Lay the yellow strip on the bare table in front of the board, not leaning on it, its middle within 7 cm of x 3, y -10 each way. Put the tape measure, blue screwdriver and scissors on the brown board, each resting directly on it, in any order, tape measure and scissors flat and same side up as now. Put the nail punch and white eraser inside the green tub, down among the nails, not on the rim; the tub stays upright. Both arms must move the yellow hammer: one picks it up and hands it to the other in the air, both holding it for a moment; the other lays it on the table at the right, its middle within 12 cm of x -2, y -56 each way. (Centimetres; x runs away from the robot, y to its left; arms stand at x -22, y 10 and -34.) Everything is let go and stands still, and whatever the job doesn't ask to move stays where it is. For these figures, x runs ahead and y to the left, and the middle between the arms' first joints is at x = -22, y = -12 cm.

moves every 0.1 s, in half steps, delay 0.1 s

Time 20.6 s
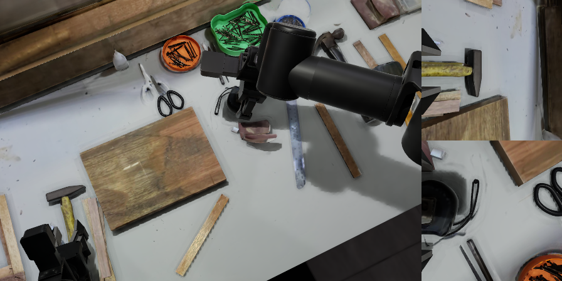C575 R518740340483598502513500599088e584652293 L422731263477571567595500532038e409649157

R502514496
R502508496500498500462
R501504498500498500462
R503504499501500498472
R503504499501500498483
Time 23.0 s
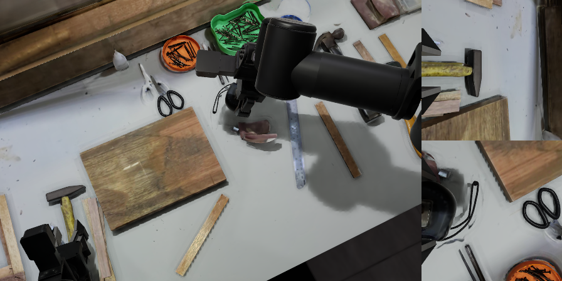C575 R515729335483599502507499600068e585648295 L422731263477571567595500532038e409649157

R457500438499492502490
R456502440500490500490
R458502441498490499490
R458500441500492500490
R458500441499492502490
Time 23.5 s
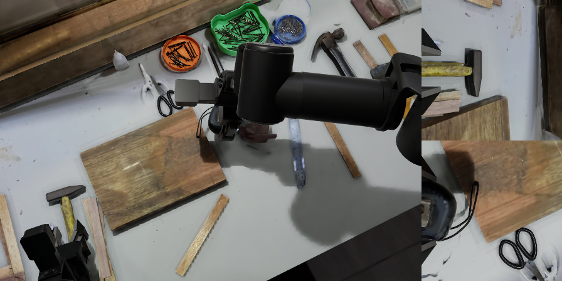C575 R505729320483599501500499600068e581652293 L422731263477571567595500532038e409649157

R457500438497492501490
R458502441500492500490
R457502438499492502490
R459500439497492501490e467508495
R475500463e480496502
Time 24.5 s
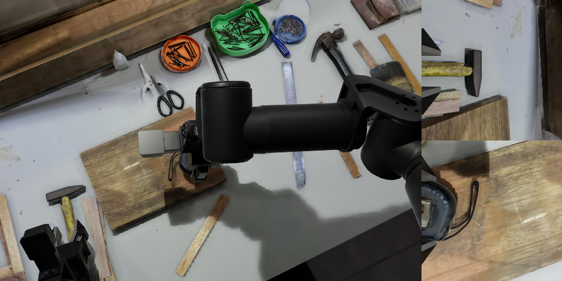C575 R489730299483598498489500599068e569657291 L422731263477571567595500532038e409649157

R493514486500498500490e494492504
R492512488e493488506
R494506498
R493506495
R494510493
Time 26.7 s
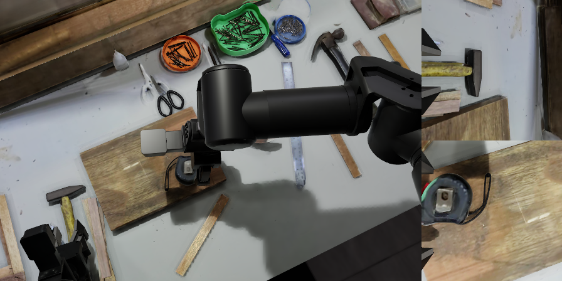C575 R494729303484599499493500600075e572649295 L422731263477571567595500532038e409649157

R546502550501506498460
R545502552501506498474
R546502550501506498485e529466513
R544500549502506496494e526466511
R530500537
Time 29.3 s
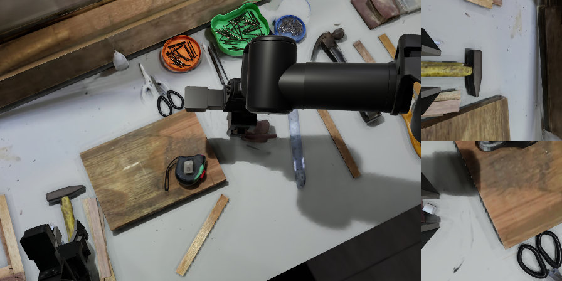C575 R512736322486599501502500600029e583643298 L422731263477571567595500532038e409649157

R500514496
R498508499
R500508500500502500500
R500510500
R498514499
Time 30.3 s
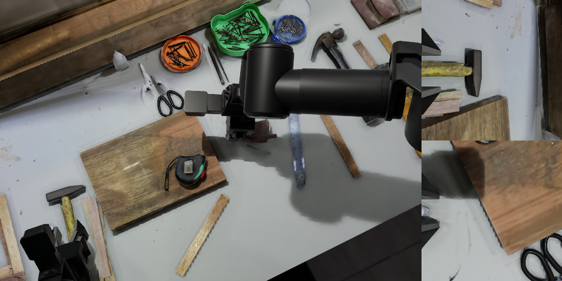C575 R512742322486599501503500600029e582645297 L422731263477571567595500532038e409649157

R501506498
R500500500
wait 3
R500498500
R500496500
R500496500500500500471
R500498500500500500471
R500498500500500500483
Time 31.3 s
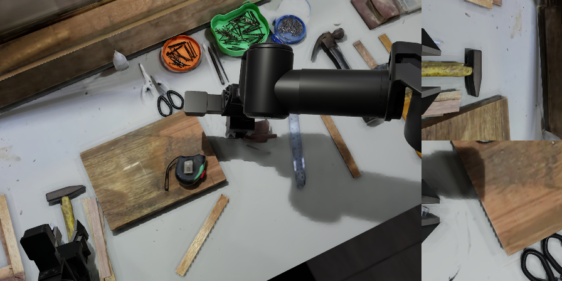C575 R511741322486599501503500600014e582645297 L422731263477571567595500532038e409649157

R500498500500500500488
R500498500500500500488
R500500500500500500488
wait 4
R502492501
R502484501
R499466502501506503490
R497450503504510506490
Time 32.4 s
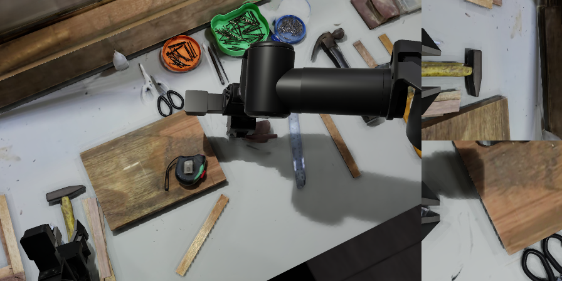C575 R512738322486599501505500600014e583645297 L422731263477571567595500532038e409649157

R498450519507516509490
R501458529508522512490
R507476544509526515490
R509488556509528515490
R512496564509528515490
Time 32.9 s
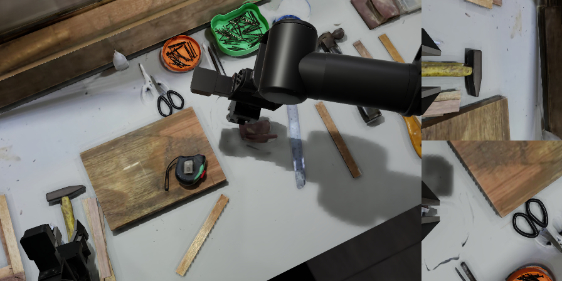C575 R513729331477597512524494597014e590645296 L422731263477571567595500532038e409649157

R508496567509528515490
R513498566509530515490
R513498566509530515490
R515500567509528515490
R512498568509528515490
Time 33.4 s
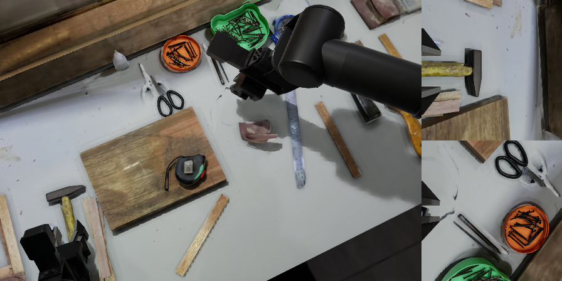C575 R515728348469591527548490587014e594648293 L422731263477571567595500532038e409649157

R513498566509530515490
R513498566509530515490
R511500566509528515490
R511500566509528515490
R511498566509528515490
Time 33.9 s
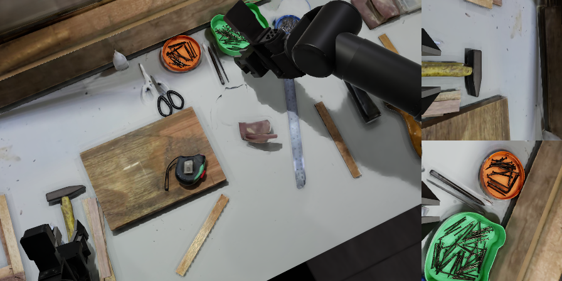C575 R518726366467584543570491571014e593651292 L422731263477571567595500532038e409649157

R511498566509528515490
R511498566509528515490e475526492
R512500564507530514490e471526492
R512500564507530514490
R512500564510528513490
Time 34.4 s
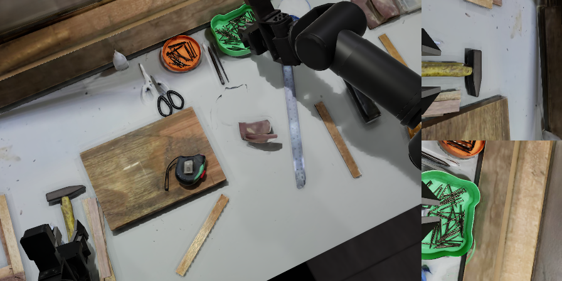C575 R521725383470576558586496551014e588655290 L422731263477571567595500532038e409649157

R508502538505516509490
R506514527504512506490
R506520531504512506490
R502518520502510505490
R502518512
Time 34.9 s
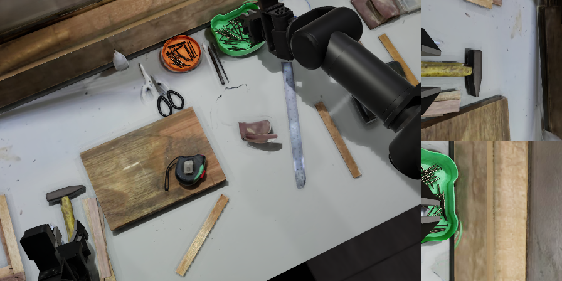C575 R522728391472571564592500540013e582657290 L422731263477571567595500532038e409649157

R499520506
R499522502
R499518502
R501514503
R500510500
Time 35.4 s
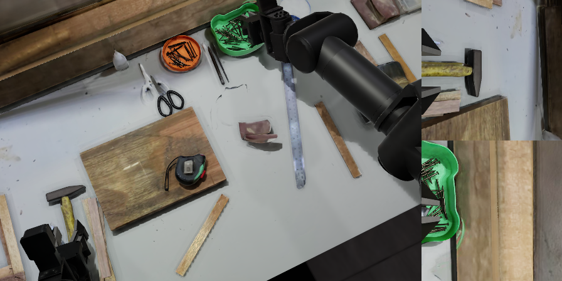C575 R522733392473571565592500539013e578658290 L422731263477571567595500532038e409649157

R500510500
R498512499
R500514500
R498508499502502501514
R499504502502502501512
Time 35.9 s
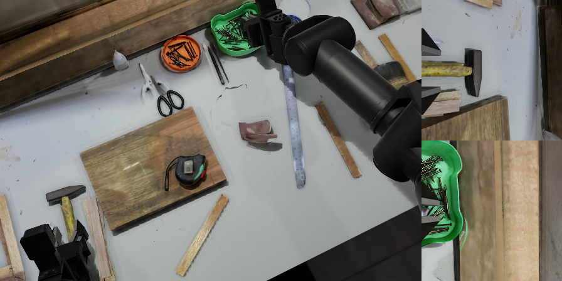C575 R522735392473571565592500538014e577659290 L422731263477571567595500532038e409649157

R498504499500500500510
hold
hold
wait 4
R500492500
R500484500
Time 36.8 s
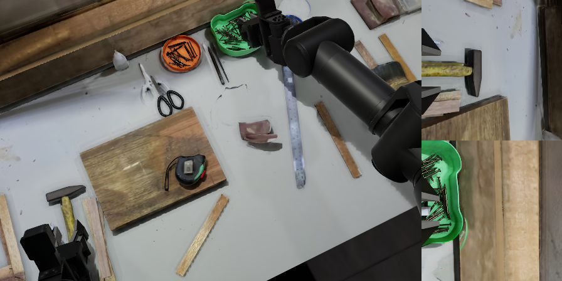C575 R522735392473571565592500538024e577659290 L422731263477571567595500532038e409649157

R501468498498500499500
R499456497494502498500
R488456486490502498500
R477460477488502497500
R469478461486500496500
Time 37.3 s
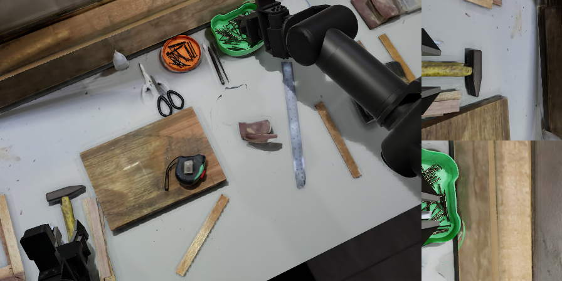C575 R521727389476576560593500537024e579657291 L422731263477571567595500532038e409649157

R461490453486500496500
R457498447485502496500
R456502444485502496500
R457500443485502496500
R460502446485500496500
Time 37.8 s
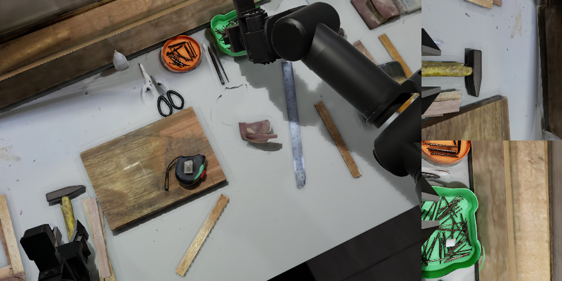C575 R511726375482585550594500535024e576657291 L422731263477571567595500532038e409649157

R473502467490500498500
R481502474493502497500
R481504472491502496500
R477504468492500499500
R487502484e486510492
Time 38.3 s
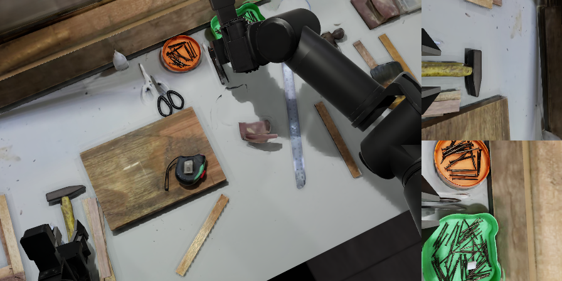C575 R505728367484589543594500535024e571658290 L422731263477571567595500532038e409649157

R492508488496500498500e486510492
R491514485
R494516489496502500500
R497514492
R496510494
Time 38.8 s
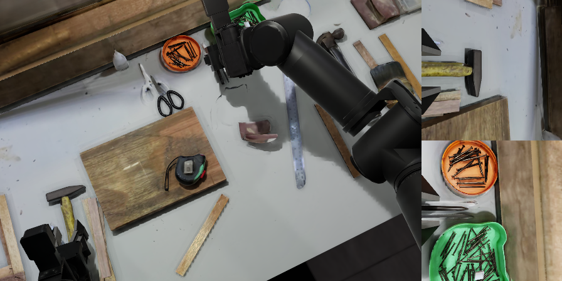C575 R503730364485590540594500534024e568659289 L422731263477571567595500532038e409649157

R497512497
R501514498
R501516498
R501510498
R501504498
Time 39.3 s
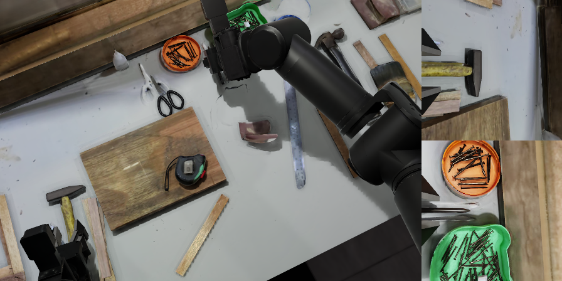C575 R503733364485590540594500534024e567660289 L422731263477571567595500532038e409649157

hold
hold
R498514506498500499494
R494524508498500499494
R494516508
R497512507
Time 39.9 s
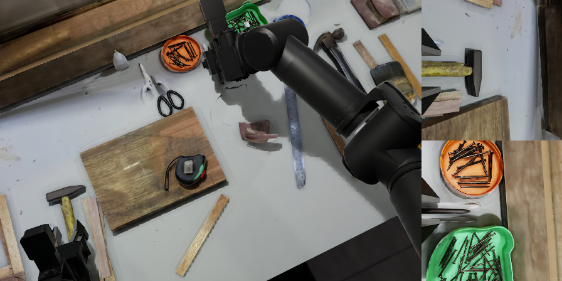C575 R502736365485591539594500534019e564659289 L422731263477571567595500532038e409649157

R499514506
R498514504
R498512504
R497508503
R496504500
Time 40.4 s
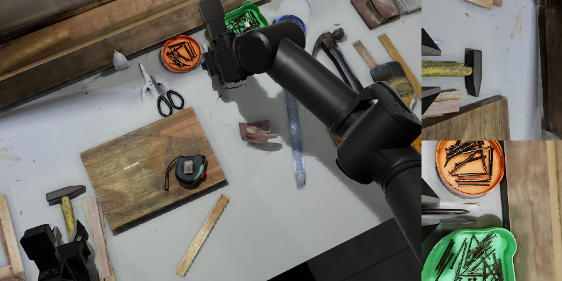C575 R502740365485591539594500534019e562658289 L422731263477571567595500532038e409649157

R492502499
R491502501
R496502500
R498502499500500500482
R500502500500500500482
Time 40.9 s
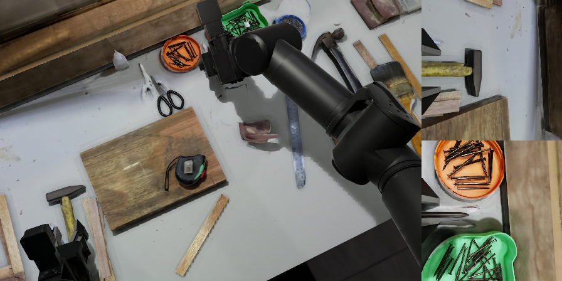C575 R501740365485591540594500534011e560658289 L422731263477571567595500532038e409649157

R500502500500500500490
R500502500500500500493
R501502498500500500493
R501502498500500500493
hold
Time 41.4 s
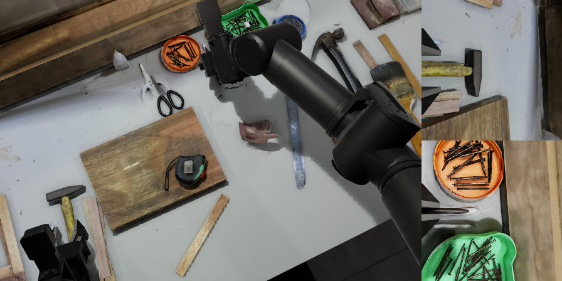C575 R500740365485590540594500534008e560658289 L422731263477571567595500532038e409649157

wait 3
R503494499
R503486499
R499468502503494497493
R497452503504488495493
R497446503507478494493
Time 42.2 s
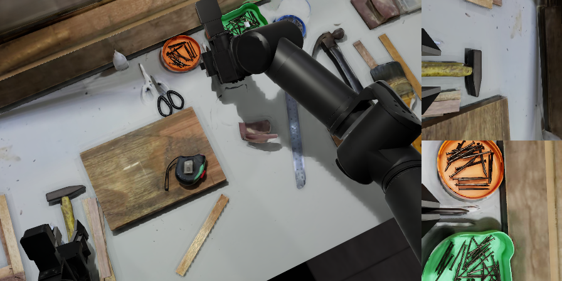C575 R501736365486591540593498538008e563657290 L422731263477571567595500532038e409649157

R499444508512472492493
R504454515513466490493
R509464519514464488493
R520476530514466487493
R524486536514466488493
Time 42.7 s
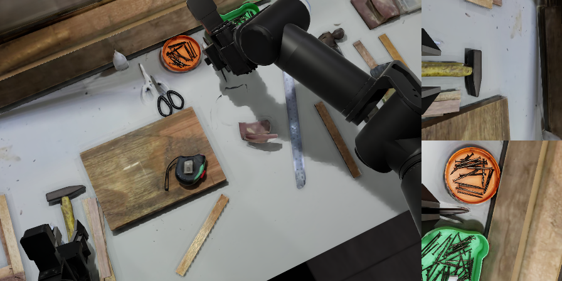C575 R503727368481588544577486562008e569653293 L422731263477571567595500532038e409649157

R528492540514466488493
R530492541514466487493
R528494540514464487493
R528492540514464488493
R532494542514466488493
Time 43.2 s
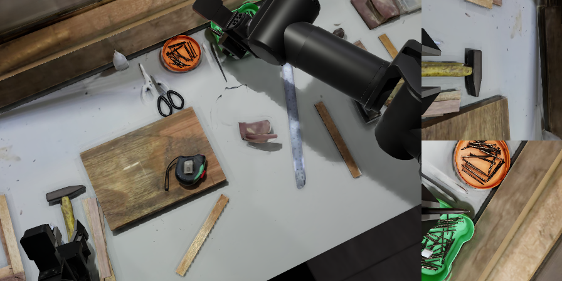C575 R510727377475585546552471581008e574647296 L422731263477571567595500532038e409649157

R530494541514466487493
R526506535512472488493
R524514530510478491493
R514510517506488496493
R508512508
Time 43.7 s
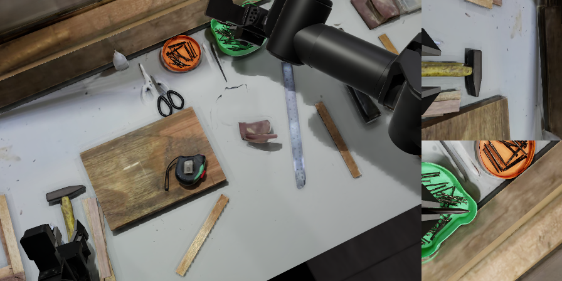C575 R516729385471583548530460587008e576646297 L422731263477571567595500532038e409649157

R502516505501496498493
R502520501
R499516502
R499514502
R499508502
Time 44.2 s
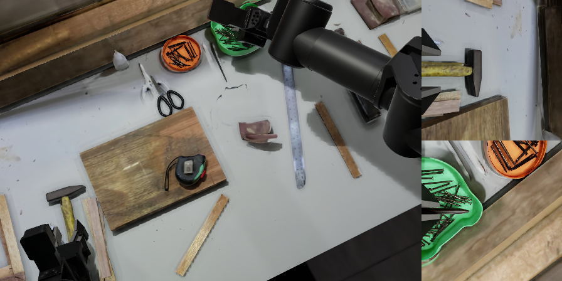C575 R516733385471583548528460587008e574647296 L422731263477571567595500532038e409649157

R500508500
R497508501
R497512501
R497506501502498501514
R500502500502498501513
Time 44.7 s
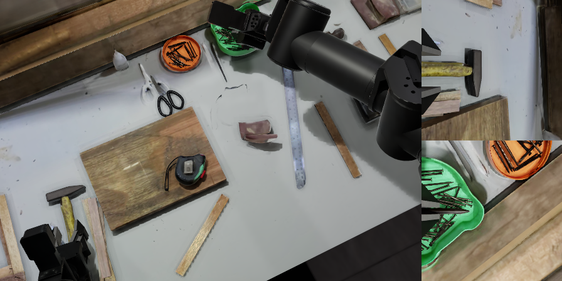C575 R516735385471583548528460587009e572649295 L422731263477571567595500532038e409649157

R500498500500500500511
hold
hold
R497496501
R497496501
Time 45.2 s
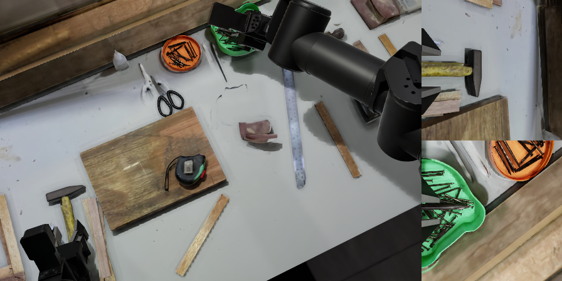C575 R516736385471583548528459587020e573649295 L422731263477571567595500532038e409649157

hold
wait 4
R500492500
R500484500
R503466503498506504500
R506452502497512507500
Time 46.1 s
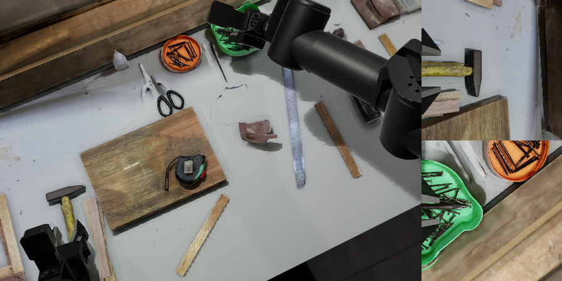C575 R516733385471583547529461587020e576647296 L422731263477571567595500532038e409649157

R515450500497520512500
R525460493493528517500
R544482484490532518513
R555496478490532518513
R563506475490532519509
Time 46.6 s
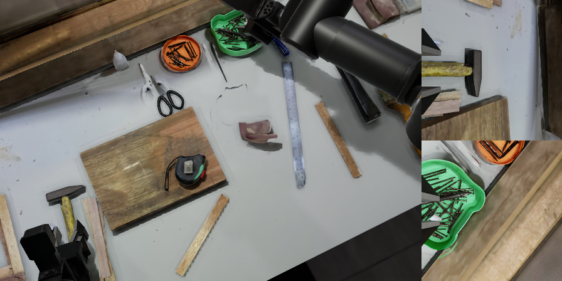C575 R524724382471582549555472579031e587645295 L422731263477571567595500532038e409649157

R563506475490532519500
R566508474490532518500
R562506472490532518500
R540506482493520510500
R533506488496516509500e528516480
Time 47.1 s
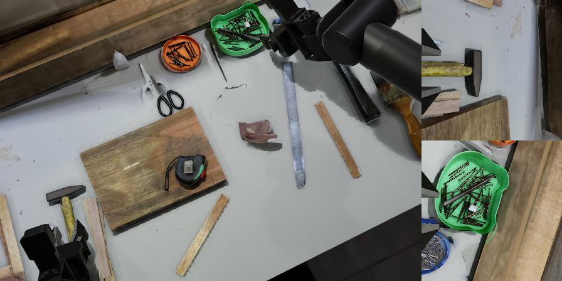C575 R537725376472582549576488563033e602649290 L422731263477571567595500532038e409649157

R532504486495518511500e530518476
R543508486493520510500
R528506490495514507500
R520508493498510504500
R516510494498508504500
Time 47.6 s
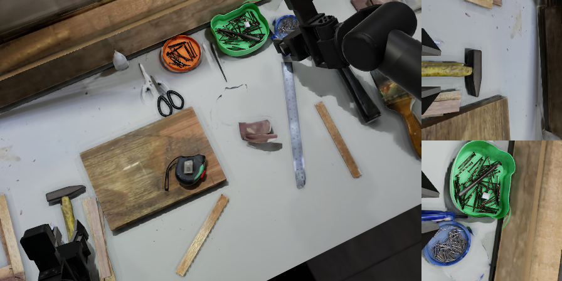C575 R543726373472582550584497553033e607651286 L422731263477571567595500532038e409649157

R518514494498508504500
R517510496498506504500
R515510496498506504500
R512510498
R507514499
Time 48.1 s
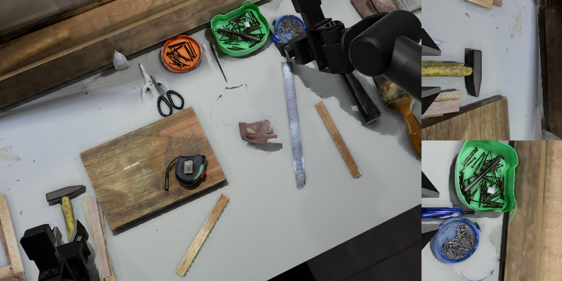C575 R546728372471582550587500549033e609652284 L422731263477571567595500532038e409649157

R506514501
R504510500
R504506500
R504504500
R504504500
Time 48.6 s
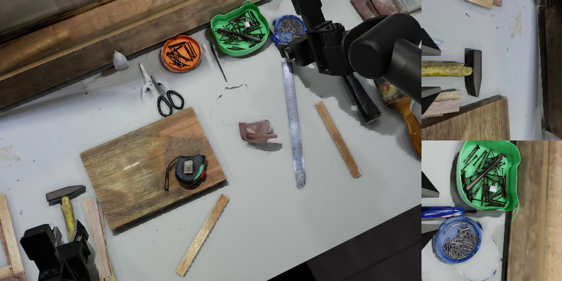C575 R546730372472582550587500549033e609653284 L422731263477571567595500532038e409649157

R504504500
R504502502
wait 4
R498510504
R496518509
R492524509
R492522509
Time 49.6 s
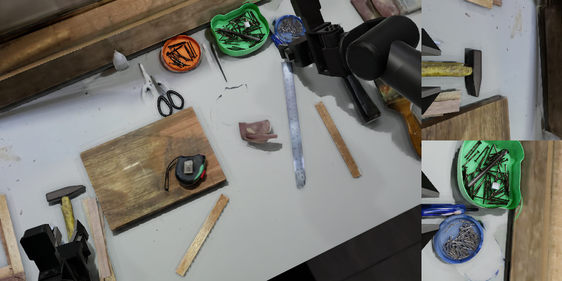C575 R546733374472582550587500549033e607654284 L422731263477571567595500532038e409649157

R495520507500498500500
R496516505
R498510506
R497510503
R497510503
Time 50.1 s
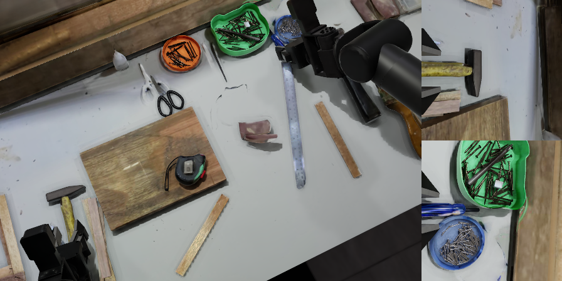C575 R546737375472582550587500550033e604655285 L422731263477571567595500532038e409649157

R497512501
R497512501
R498506499500500500473
R498502499500500500473
R498500499500500500482
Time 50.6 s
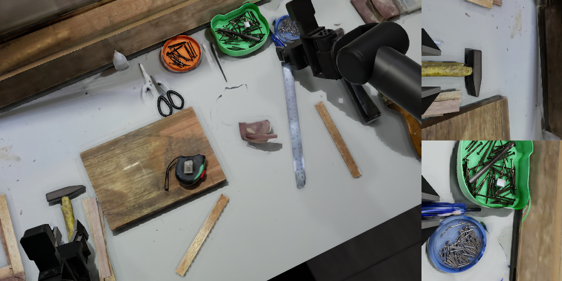C575 R546739375472582550587500550019e603656285 L422731263477571567595500532038e409649157

R498500499500500500488
R498500499500500500488
R498500499500500500488
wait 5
R501492498
R503484497
R510466491
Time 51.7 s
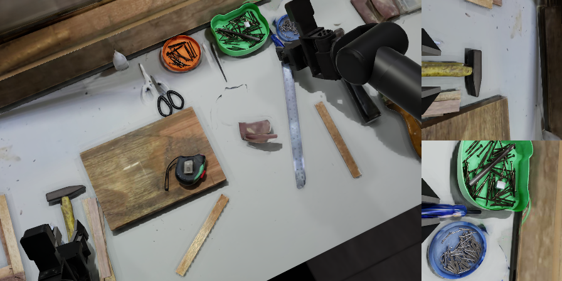C575 R545738374471582550587500550019e605655285 L422731263477571567595500532038e409649157

R513452484500498500490
R507446475500490500490
R500448470500484500490
R480464465500476500490
R465478461500472500490
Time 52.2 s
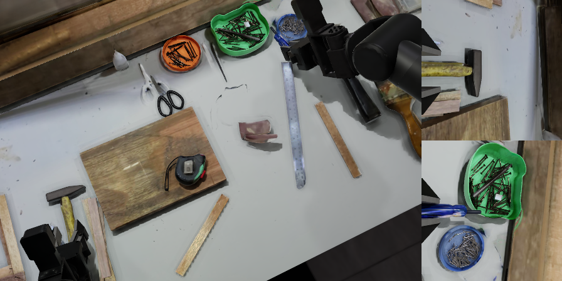C575 R545727367466582546581500559019e612650284 L422731263477571567595500532038e409649157

R451490457500470500490
R447494460500470500490
R446496459500470500490
R443496460502472501490
R442498458502472501490e486512503
